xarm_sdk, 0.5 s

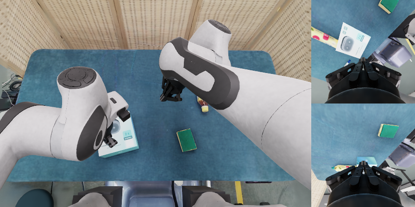R 428 -48 214, -22 38 -90, -94 -34 9, 1. L 261 156 240, -20 6 -98, -74 -67 11, 1. Camera 158 -5 856, 36 -1 -93, -1 -100 1
right.set_servo_cartesian([428.0, -48.1, 214.2, 174.6, 25.8, -72.2])
right.set_gripper_position(13)
left.set_servo_cartesian([261.0, 156.2, 239.6, 173.6, 10.0, -48.9])
left.set_gripper_position(13)

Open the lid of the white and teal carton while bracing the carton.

right.set_servo_cartesian([462.8, 15.8, 187.7, 173.7, 34.5, -66.1])
right.set_gripper_position(0)
left.set_servo_cartesian([236.7, 130.6, 216.1, 172.9, 14.3, -36.6])
left.set_gripper_position(0)
